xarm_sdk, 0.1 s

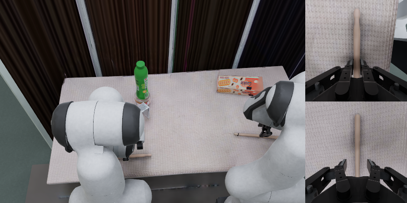R 350 -440 69, 2 -1 -100, -98 19 -2, 48. L 291 214 28, -5 0 -100, -100 1 5, 14. Camera -263 142 1229, 58 -5 -81, -9 -100 0
right.set_servo_cartesian([349.7, -439.8, 69.4, -178.8, -0.3, -100.7])
right.set_gripper_position(480)
left.set_servo_cartesian([290.8, 214.4, 28.2, 177.3, 0.1, -90.9])
left.set_gripper_position(140)

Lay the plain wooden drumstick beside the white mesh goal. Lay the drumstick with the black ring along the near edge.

right.set_servo_cartesian([348.7, -441.9, 66.6, -179.8, -0.1, -100.7])
left.set_servo_cartesian([287.0, 217.8, 19.9, 178.2, 0.0, -90.7])
left.set_gripper_position(2)
